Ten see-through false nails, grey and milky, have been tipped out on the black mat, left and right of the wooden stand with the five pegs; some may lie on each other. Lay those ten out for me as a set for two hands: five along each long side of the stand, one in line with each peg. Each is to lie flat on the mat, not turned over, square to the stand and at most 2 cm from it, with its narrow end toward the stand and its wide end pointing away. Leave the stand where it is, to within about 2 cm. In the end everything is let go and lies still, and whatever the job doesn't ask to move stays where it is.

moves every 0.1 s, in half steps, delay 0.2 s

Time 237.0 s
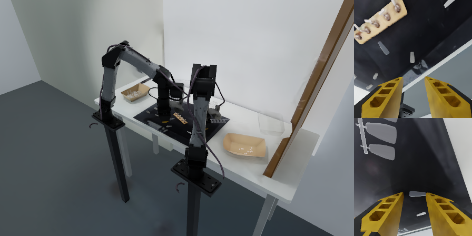C536 R532694494498600499526499403041 L482684498499600501511501401039

R502506492
R502506492
R502506492
R502506492
R502506492
R502506492 L502500502500484500500
R502506492 L506500502500468500500
R502506492 L508502502500454500500
R502506492 L508502502500446500500
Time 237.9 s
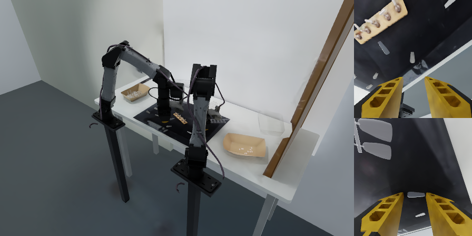C536 R532695493498600498526499403041 L482684499499600501514501401039

R502506492 L506502502500442500500
R502506492 L508502502500440500500
R502506492 L508502502500438500500
R502506492 L508502502500438500500
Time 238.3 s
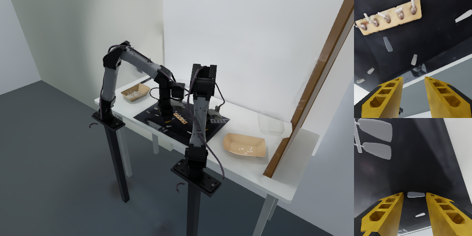C536 R532695493498600498526499403041 L483684499499600501536501407039

R502506492 L506502502500438500500
R502506492 L506502502500438500500
R502506492 L506502502500438500500
R502506492 L506502502500438500500
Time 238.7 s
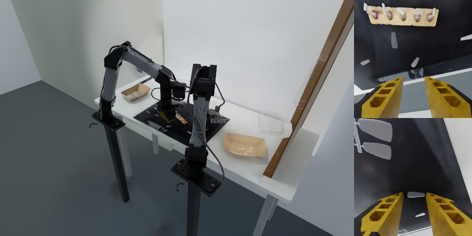C536 R532695493498600498526499403041 L485684499499600501561501421039

R502506492 L506502502500438500500
R502506492 L506504502500438500500
R502506492 L506504502500438500500
R502506492 L506504500500440500500
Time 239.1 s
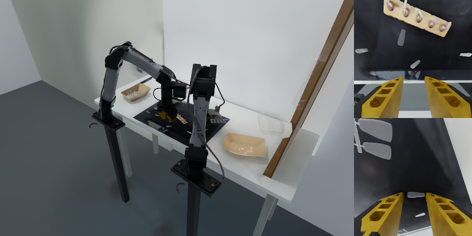C536 R532695493498600498526499403041 L486685499499600501581501441039

R502506492 L506502500502440500500
R502506492 L506504500502438500500
R502506492 L506504502502438500500
R502506492 L504504502502438500500
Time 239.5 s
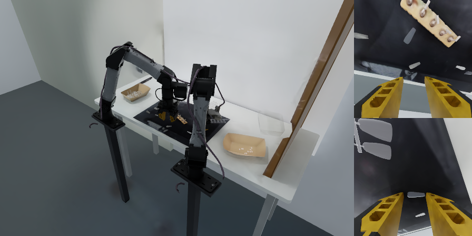C536 R532695493498600498526499403041 L487685499499600500594501466039

R502506492 L504512502502444498500
R502506492 L502520502502452498500
R502506492 L498526502500462500500
R502506492 L492532502502468502500
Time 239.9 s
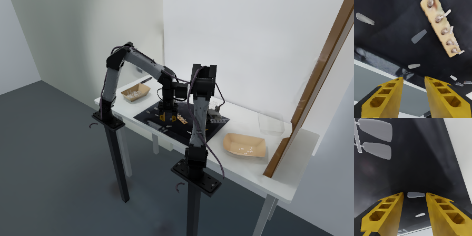C536 R532695493498600498526499403041 L488686499499600500600501492039

R502506492 L486530505502476504500
R502506492 L486530505502482504500
R502506492 L488528503502490504500
R502506492 L488528503502492504500
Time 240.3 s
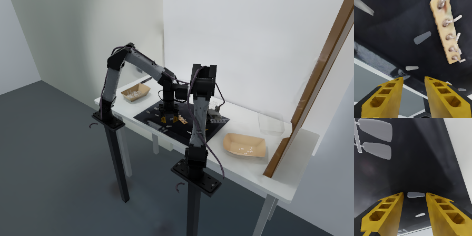C536 R532695493498600498526499403041 L489688499500600500600500506039

R502506492 L486524505502494504500
R502506492 L486522505
R502506492 L488518503
R502506492 L488516503
